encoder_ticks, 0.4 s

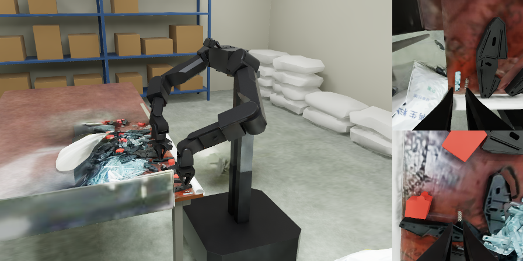R joints -61 1 103 -64 -50 31 61, 503 65 47, 3 1 -100, 96 27 3, 13. L joints 33 -59 -65 86 77 22 -61, 470 392 51, -1 -4 -100, -4 -100 4, 16. Torso joints 51. Base. Camera 862 1681 796, -31 -89 -34, -95 33 0
1353,2065,3218,1321,1476,2403,2743,13,2424,1381,1309,3029,2924,2293,1358,16,51,0,0,2048

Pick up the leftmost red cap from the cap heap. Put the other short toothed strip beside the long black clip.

1350,2066,3217,1319,1475,2403,2743,15,2424,1381,1309,3030,2924,2294,1358,16,51,0,0,2048
